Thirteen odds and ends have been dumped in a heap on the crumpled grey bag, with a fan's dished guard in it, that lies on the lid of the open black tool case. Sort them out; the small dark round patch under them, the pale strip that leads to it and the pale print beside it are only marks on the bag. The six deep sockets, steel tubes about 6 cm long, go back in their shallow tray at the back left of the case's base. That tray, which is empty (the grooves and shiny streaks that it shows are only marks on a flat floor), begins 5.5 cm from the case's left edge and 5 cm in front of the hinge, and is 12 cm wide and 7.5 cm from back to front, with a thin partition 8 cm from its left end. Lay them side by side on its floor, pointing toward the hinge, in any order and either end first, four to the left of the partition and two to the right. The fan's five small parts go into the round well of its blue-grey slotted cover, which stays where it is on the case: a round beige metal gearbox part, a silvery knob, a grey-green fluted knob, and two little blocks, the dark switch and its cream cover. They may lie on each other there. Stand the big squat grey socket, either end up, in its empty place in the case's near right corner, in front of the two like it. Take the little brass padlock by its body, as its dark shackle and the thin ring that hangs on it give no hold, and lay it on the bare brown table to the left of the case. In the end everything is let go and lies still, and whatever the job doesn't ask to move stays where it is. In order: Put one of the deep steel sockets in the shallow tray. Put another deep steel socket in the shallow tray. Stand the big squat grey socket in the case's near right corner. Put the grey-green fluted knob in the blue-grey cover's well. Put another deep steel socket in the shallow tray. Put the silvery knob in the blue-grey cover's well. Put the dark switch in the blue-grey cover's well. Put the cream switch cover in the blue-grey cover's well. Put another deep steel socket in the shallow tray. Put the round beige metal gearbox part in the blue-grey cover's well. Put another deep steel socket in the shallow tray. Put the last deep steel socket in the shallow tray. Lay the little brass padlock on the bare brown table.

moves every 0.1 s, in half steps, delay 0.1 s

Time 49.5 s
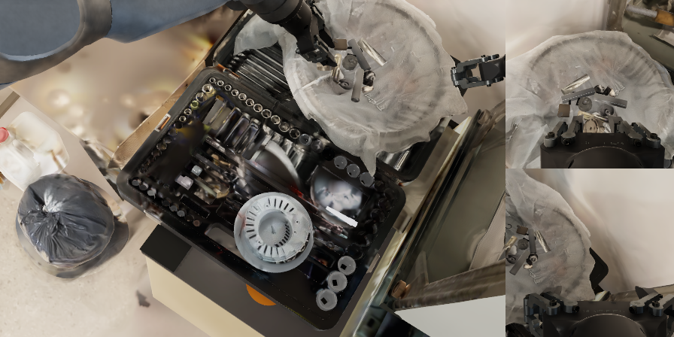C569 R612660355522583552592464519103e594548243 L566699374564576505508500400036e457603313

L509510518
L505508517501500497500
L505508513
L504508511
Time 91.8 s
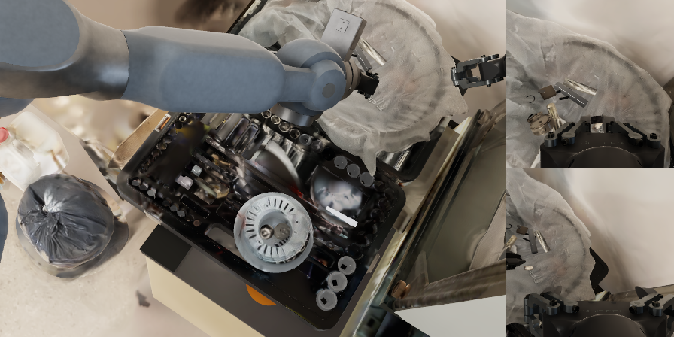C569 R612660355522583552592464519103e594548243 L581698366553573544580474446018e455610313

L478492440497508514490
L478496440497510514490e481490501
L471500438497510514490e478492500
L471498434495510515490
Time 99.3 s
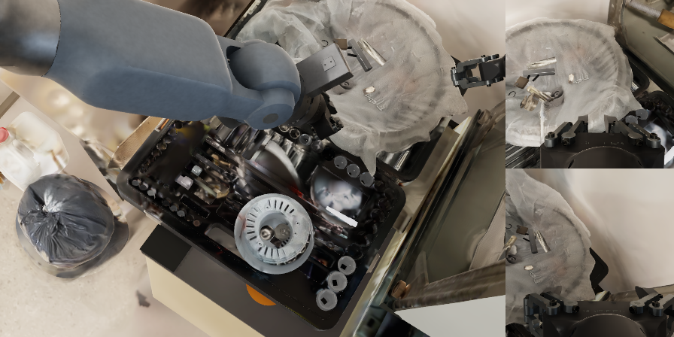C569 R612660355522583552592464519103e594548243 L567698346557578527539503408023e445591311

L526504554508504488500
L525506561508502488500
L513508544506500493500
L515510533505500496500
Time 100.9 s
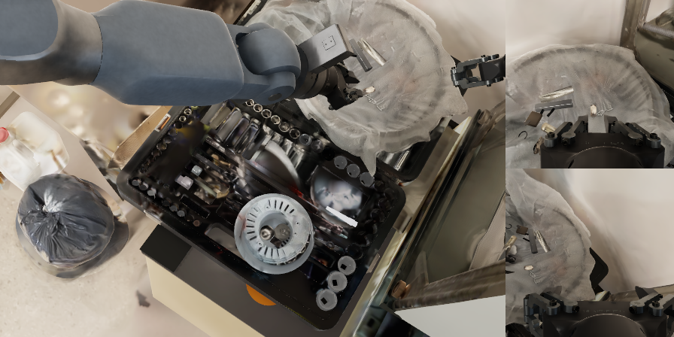C569 R612660355522583552592464519103e594548243 L579703362567567531536507407023e451605313

hold
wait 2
L512512508495498498500
L523522514490496496500
L516520513492496497500
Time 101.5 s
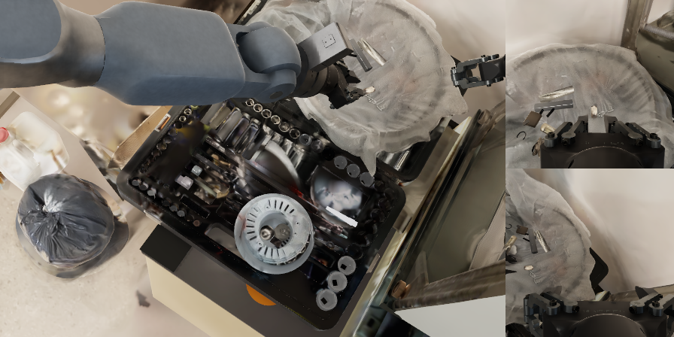C569 R612660355522583552592464519103e594548243 L581705363568567529537502407023e453607313

L512516513
L516514509
L519516503
L514512507e510524498
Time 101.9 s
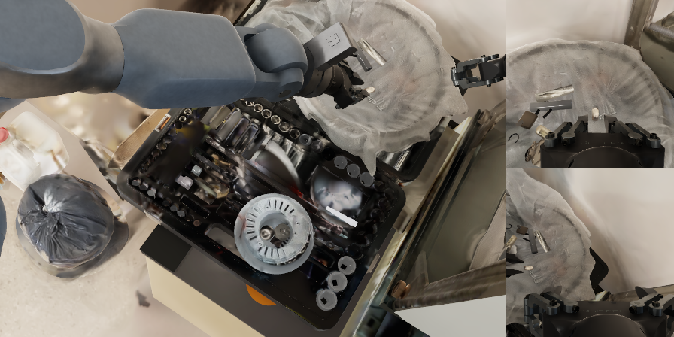C569 R612660355522583552592464519103e594548243 L584708365568567529538501407023e456611313

L509508507e506524498
L510508503
L510508503
L510508503
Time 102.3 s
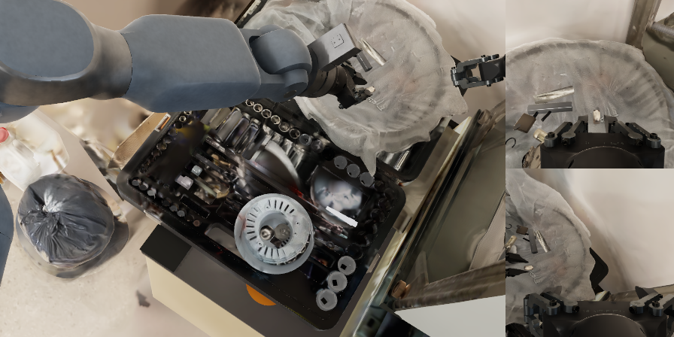C569 R612660355522583552592464519103e594548243 L586710366568567529538501407023e458614313

L508508503
L505506502
L503502501500500500476
L502502499500500500476
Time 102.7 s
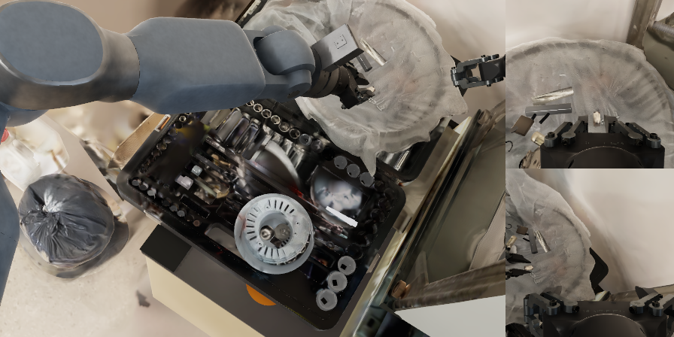C569 R612660355522583552592464519103e594548243 L587711367568567529538501408013e460615313

L501502497500500500487
L501502497500500500492
L501502497500500500492
L501502497500500500492
L501494497
L501486497
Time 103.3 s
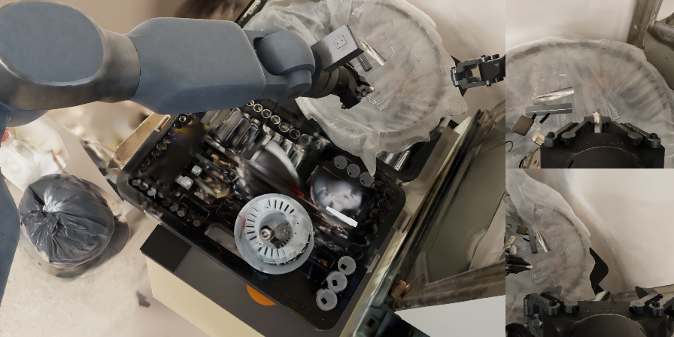C569 R612660355522583552592464519103e594548243 L587711367568567529538501408009e460615313

L500470500498500501492
L500458504499498503492
L489442489497496503492
L478436468494494507492
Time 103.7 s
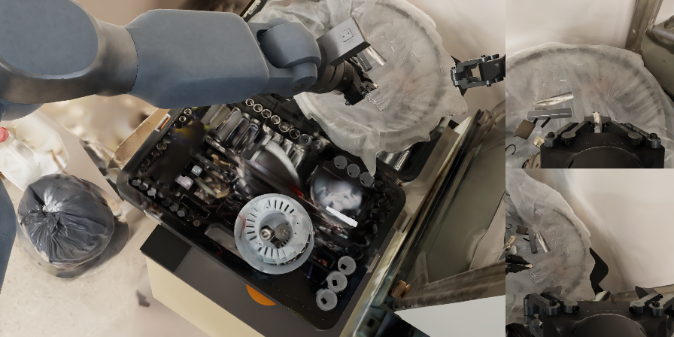C569 R612660355522583552592464519103e594548243 L586704365566569529540500408009e457611313

L469456450492492507492e453470501
L468476437492492507492e455484501
L465496434490494508492
L468494437492494507492
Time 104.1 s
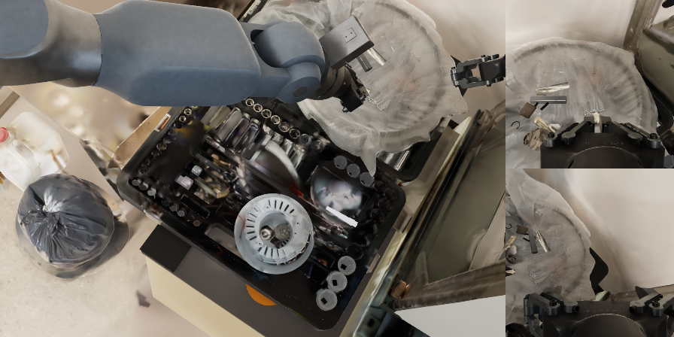C569 R612660355522583552592464519103e594548243 L578699355560575529546497411009e449606313

L463494439492492507492
L462498433491492510492
L478496457494496507492e492468497
L478494457496496506492e497464497
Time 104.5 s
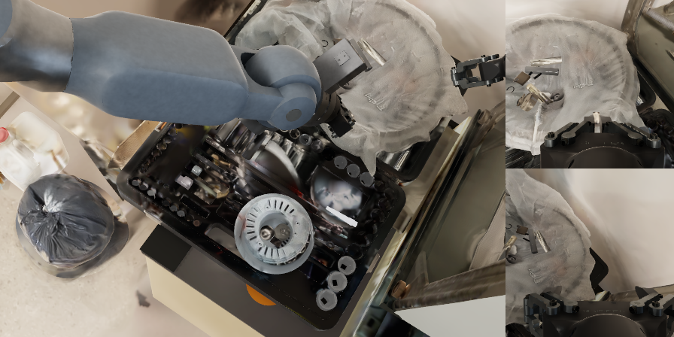C569 R612660355522583552592464519103e594548243 L572699345554579528551495414009e444603313

L462498453495492509492
L460502436491492510492
L473500459494494507492
L477496460496494506492e499472496
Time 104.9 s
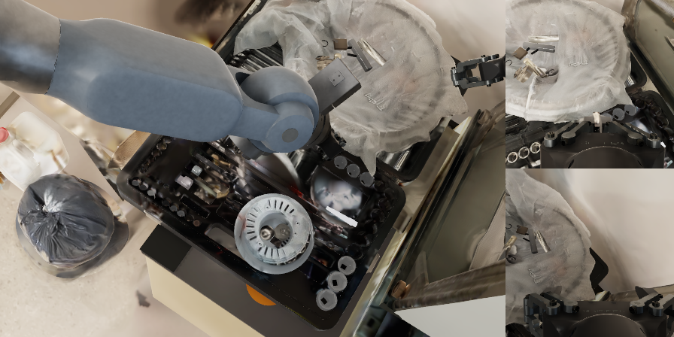C569 R612660355522583552592464519103e594548243 L564700334547584526557494418009e443598312

L464498452495490509492e498468494
L458500439496492510492
L473500459496494506492
L473500459496494506492
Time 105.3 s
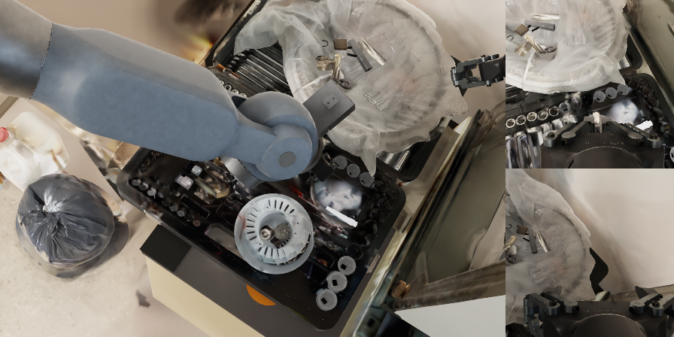C569 R612660355522583552592464519103e594548243 L558700324540588526562494422009e442594312

L464498452495490509492
L462498438493490509492
L476496462496494506492
L476502462498494505492
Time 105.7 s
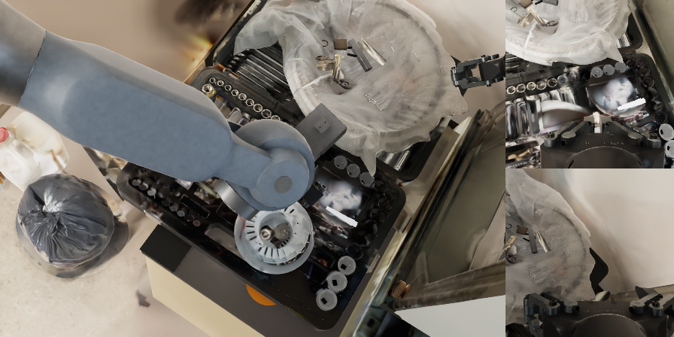C569 R612660355522583552592464519103e594548243 L551701315533591525568495427009e441592311

L468506459497490508492
L470508452497494508492
L481504469500496504492
L487512479499496503492
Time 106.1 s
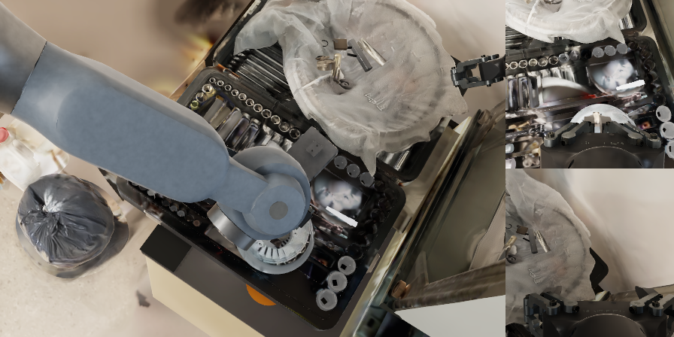C569 R612660355522583552592464519103e594548243 L545703308528593525572497431009e442593311

L490520487497496503492e498528505
L488524487e498534505
L494518491
L496512495501498502492
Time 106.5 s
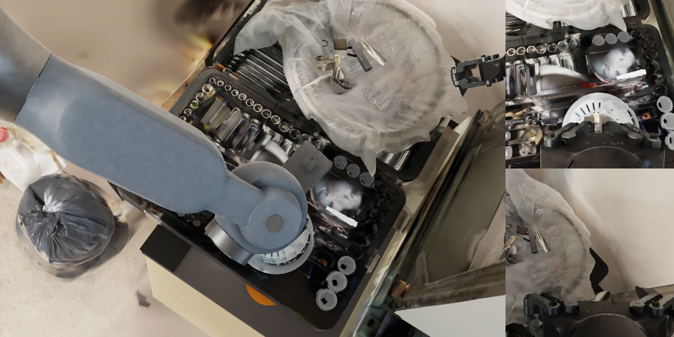C569 R612660355522583552592464519103e594548243 L543706305526594524573497432009e442596312

L493512494
L495512493499498503492e497520503
L493512494e494524502
L496510495
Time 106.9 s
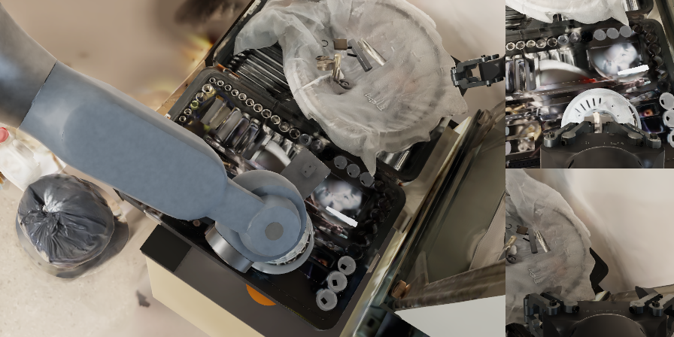C569 R612660355522583552592464519103e594548243 L542709304524594524574499433009e443599312

L495508498498498501492
L497504499
hold
hold
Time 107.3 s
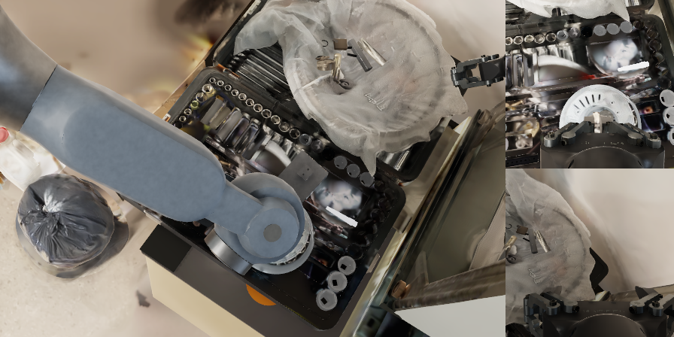C569 R612660355522583552592464519103e594548243 L542710303524594524575498433009e442601313

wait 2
L499508503
L500518500
L499520498
L499516498
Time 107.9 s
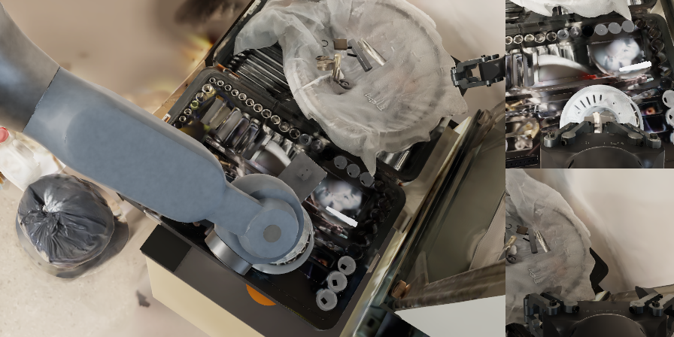C569 R612660355522583552592464519103e594548243 L542712303523594524575498434009e443602313

L501510502
L500510500e496518501
L500506500500500500514e494518500
L500502500500500500506
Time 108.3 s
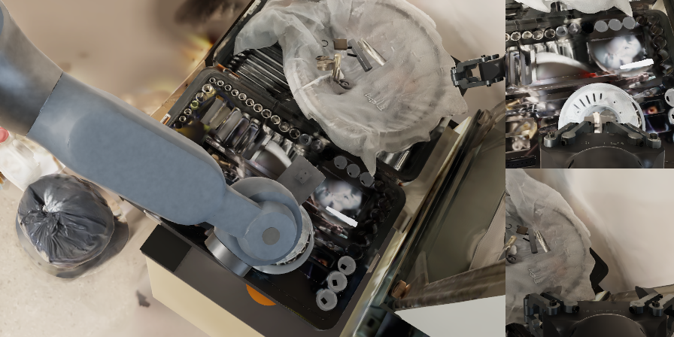C569 R612660355522583552592464519103e594548243 L542714303523594524575498434009e443604313

L501496502
L498496501
L498490501
L497484499
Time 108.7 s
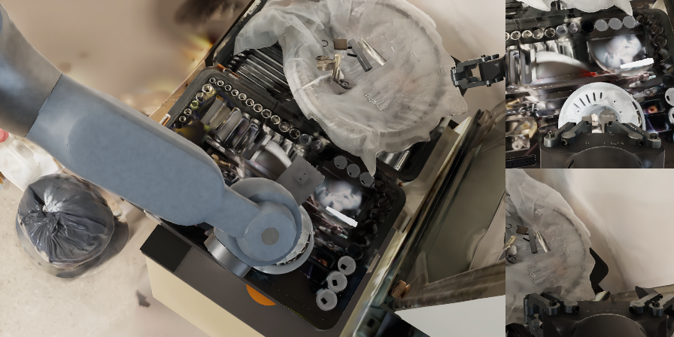C569 R612660355522583552592464519103e594548243 L542714303523594524575498434014e442604313

L497468499
L496458495
L497450499505504496500e473490496
L498450501508506493500e463492493
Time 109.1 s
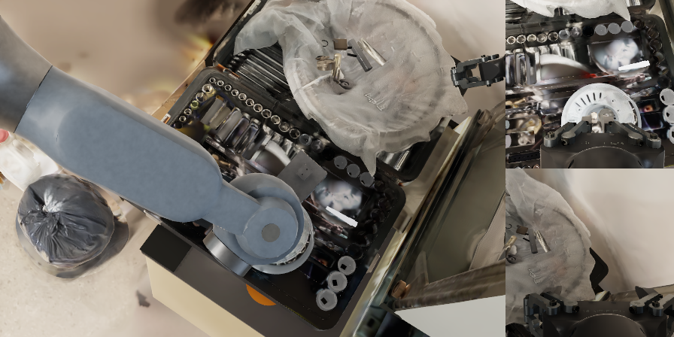C569 R612660355522583552592464519103e594548243 L541706303524594525574499433014e439602312

L505460524511514489512
L514466551516524487512
L506482541510514492508
L506494543509512494516
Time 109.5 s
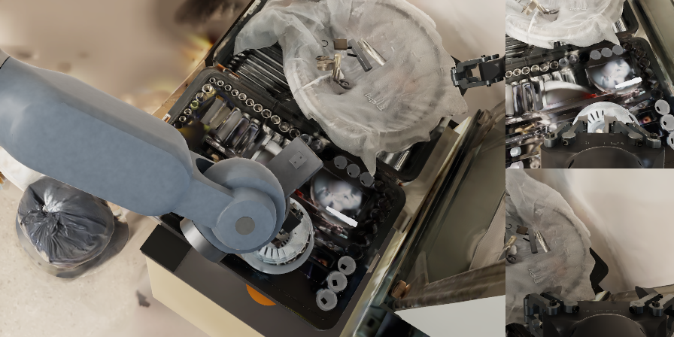C569 R612660355522583552592464519103e594548243 L543700309534589529566499425025e431600311

L516494561512520493515
L509496565510518494510
L511496565509518496518
L513496570510520498516e499468496
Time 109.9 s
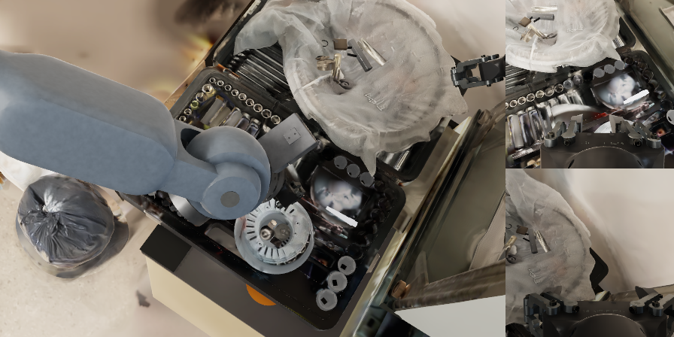C569 R612660355522583552592464519103e594548243 L547698320543585530553502415044e427599309

L511494571510518498511e505460496
L510492574509520501518
L514494572507522501515
L514492578509520501510e526462500
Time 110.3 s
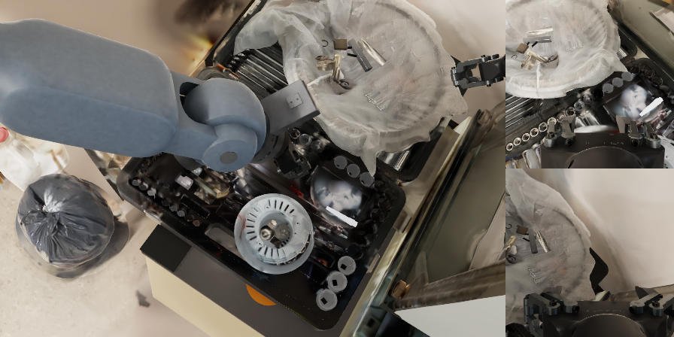C569 R612660355522583552592464519103e594548243 L550697333549583527538507408068e429594309

L513494577508522503500e537454500
L513490581508522503500
L512492584507520501500
L511494582505520502500e546478503
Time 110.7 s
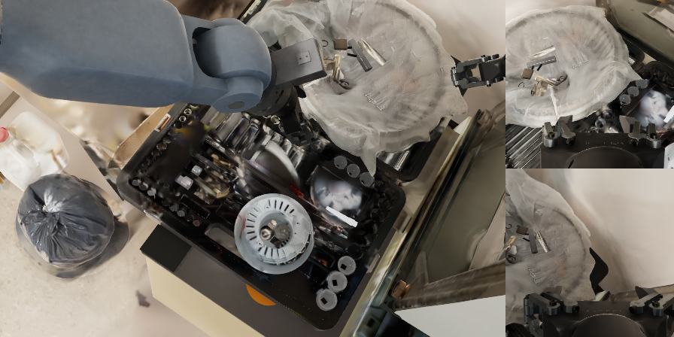C569 R612660355522583552592464519103e594548243 L553696345552583522523511403070e435589309

L513492581503520503500e557478503
L512488588506520504500
L505492561505510502500
L507498555501510502500
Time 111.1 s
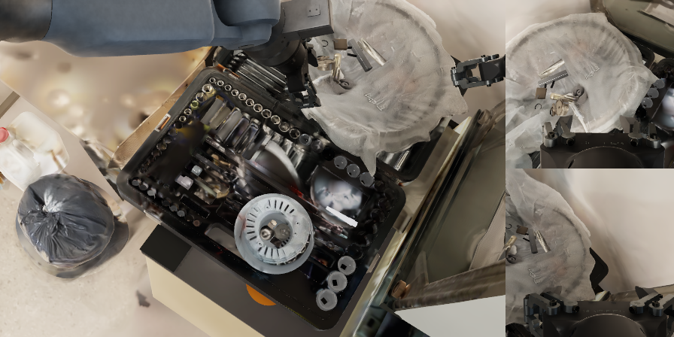C569 R612660355522583552592464519103e594548243 L556695358553583516508514401070e445587310

L513504553497518503500
L512500568501514504500
L505498556501508504500
L509508538499506503500
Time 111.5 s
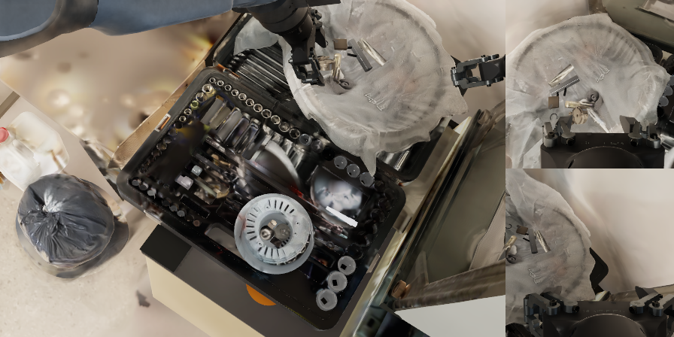C569 R612660355522583552592464519103e594548243 L559695367553585508496512401070e454591311

L509516529497506503500e530540505
L507518523497504503500e527542504
L510510520498502501500
L509506516498504501500
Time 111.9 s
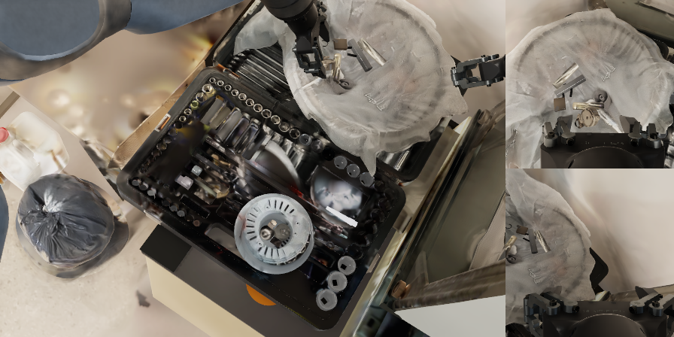C569 R612660355522583552592464519103e594548243 L561698372551586504491510401070e461597312

L506506510
L501508513501502502500
L502508510499504503500
L504508509e515530500
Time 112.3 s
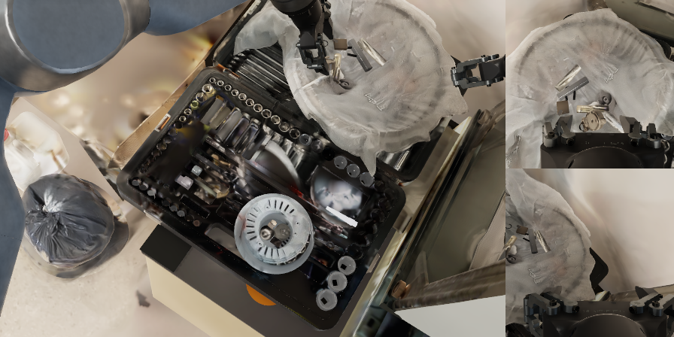C569 R612660355522583552592464519103e594548243 L563699373551586502488509401070e466601312

L501508513e507528501
L501502504
hold
hold
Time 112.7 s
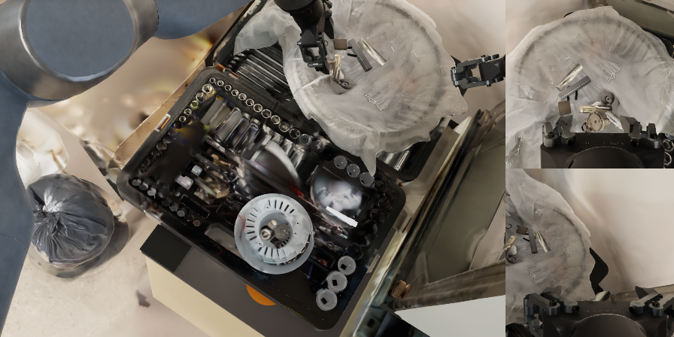C569 R612660355522583552592464519103e594548243 L563701375550587501488509401070e468605312

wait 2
L509516501498502501500
L518530501
L519538499500502500500
L505522502
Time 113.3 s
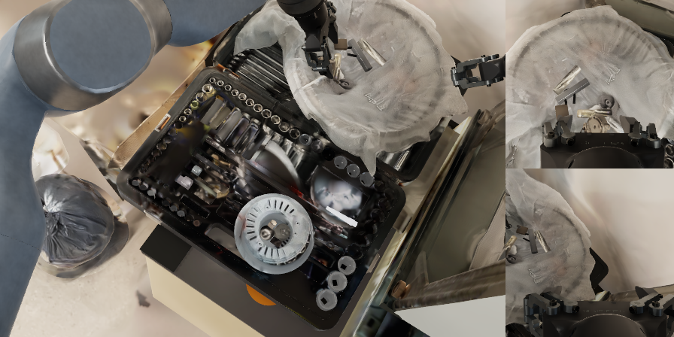C569 R612660355522583552592464519103e594548243 L566704374550586500487508401070e471608311

L504514505
L508516503
L508520499501502502500
L504518499
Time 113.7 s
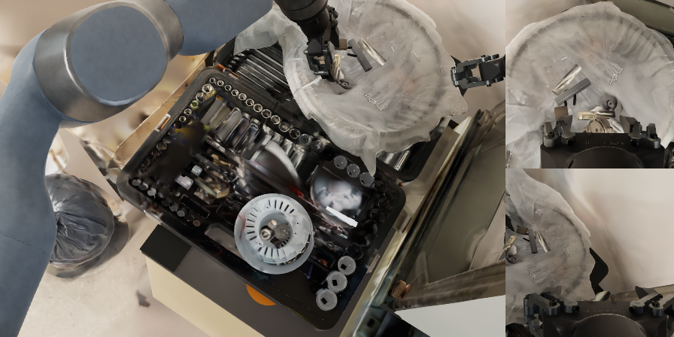C569 R612660355522583552592464519103e594548243 L568708374550587500486508401070e475612310

L503514503e506526498
L503514501e506526498
L504514500
L503514501500502500500
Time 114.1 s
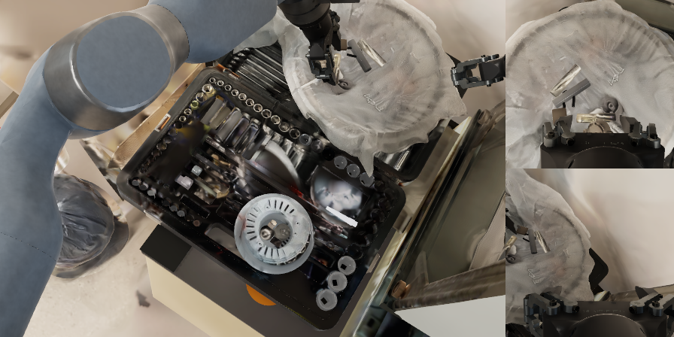C569 R612660355522583552592464519103e594548243 L569710375550587500486509401070e476615310

L500510500
L496508501500500500476
L496506501501500502476
L494506502501500502483
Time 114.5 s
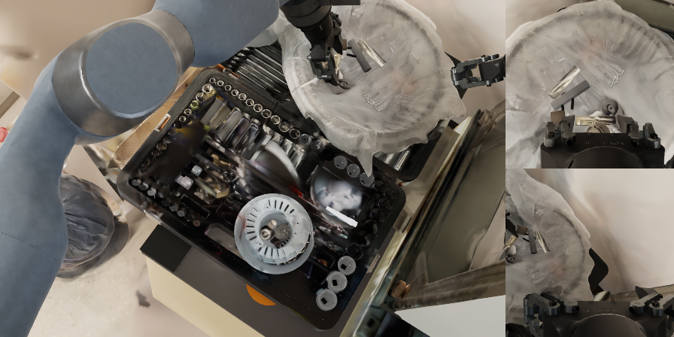C569 R612660355522583552592464519103e594548243 L570711374550586500485509402059e478617309

L494506502501500502487
L494506502501500502487
L494504502499500503487
L496504501
L497502503
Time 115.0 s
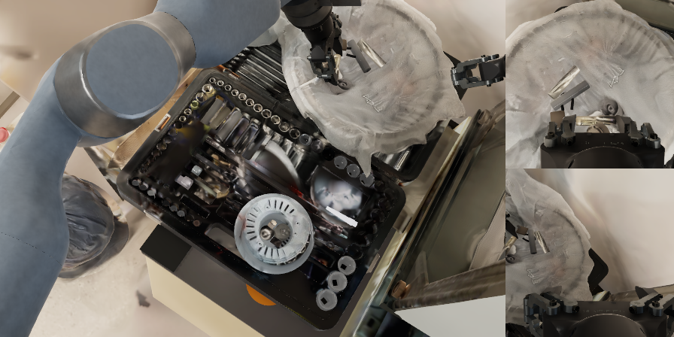C569 R612660355522583552592464519103e594548243 L570711374549587500484509402059e478618309

hold
Le498494501
hold
hold
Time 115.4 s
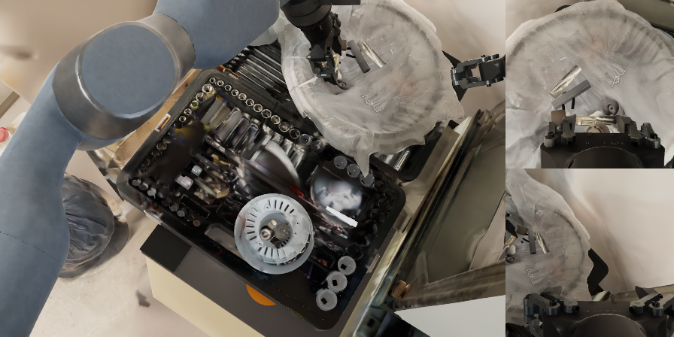C569 R612660355522583552592464519103e594548243 L570711375550587499484508402059e478619309

hold
hold
hold
hold
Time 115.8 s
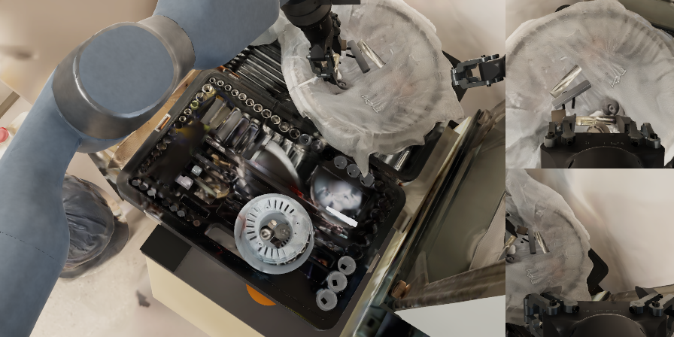C569 R612660355522583552592464519103e594548243 L570711375549587499484508402059e478620309

hold
Le493496503
L499494498e487494505
L500488500e485490506
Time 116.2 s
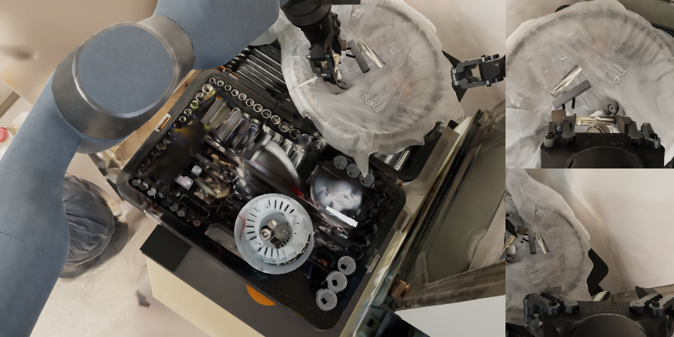C569 R612660355522583552592464519103e594548243 L569711375549587499485508402059e478619309

L502470499
L504456499e484470509
L498418494503504503490
L491390484505508507490
